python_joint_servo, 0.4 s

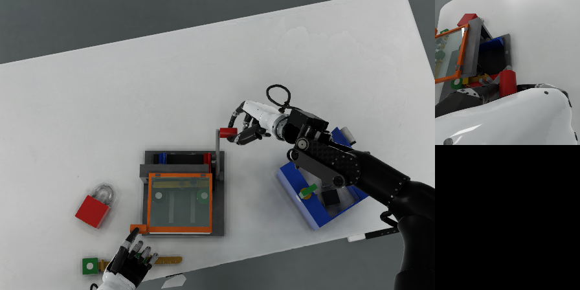R joints 57 -21 17 63 -48 6 -33, 490 -89 98, -2 78 -63, 90 -26 -35, 22, tips -19 117 200, -20 165 220, -32 110 174, -53 115 167, -72 125 156. L joints -24 37 0 -87 -42 -11 -20, 330 156 91, 84 -46 28, 25 -13 -96, 20, tips 30 115 189, 33 172 200, 39 126 148, 60 131 142, 81 134 135. Camera 170 16 1276, 25 -6 -97, -24 -97 0
right.servo_j([0.999, -0.359, 0.301, 1.103, -0.839, 0.112, -0.580])
right.gripper.move(0.022)
right.move_thumb(-0.019, 0.117, 0.200)
right.move_index(-0.020, 0.165, 0.220)
right.move_middle(-0.032, 0.110, 0.174)
right.move_ring(-0.053, 0.115, 0.167)
right.move_little(-0.072, 0.125, 0.156)
left.servo_j([-0.411, 0.652, -0.001, -1.524, -0.732, -0.196, -0.356])
left.gripper.move(0.020)
left.move_thumb(0.030, 0.115, 0.189)
left.move_index(0.033, 0.172, 0.200)
left.move_middle(0.039, 0.126, 0.148)
left.move_ring(0.060, 0.131, 0.142)
left.move_little(0.081, 0.134, 0.135)

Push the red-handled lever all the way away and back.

right.servo_j([0.933, -0.477, 0.275, 1.363, -0.836, -0.105, -0.562])
right.gripper.move(0.000)
left.gripper.move(0.000)
